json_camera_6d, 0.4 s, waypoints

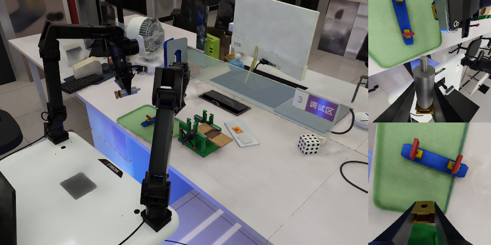R -54 -25 1284, -23 70 67, 52 -49 70, 32. L -232 -126 1228, 25 96 12, 47 -1 -88, 30. Camera 754, 0 -83 -55
{"right": {"position": [-0.054, -0.025, 1.284], "rotation": [-0.819, -0.513, 0.256, 0.525, -0.491, 0.696], "gripper": 0.032}, "left": {"position": [-0.232, -0.126, 1.228], "rotation": [0.846, -0.278, 0.455, 0.472, -0.008, -0.882], "gripper": 0.030}}

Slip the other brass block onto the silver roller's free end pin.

{"right": {"position": [-0.086, -0.067, 1.280], "rotation": [-0.845, -0.490, -0.213, 0.356, -0.814, 0.459], "gripper": 0.000}, "left": {"position": [-0.232, -0.126, 1.228], "rotation": [0.846, -0.278, 0.455, 0.471, -0.009, -0.882], "gripper": 0.000}}
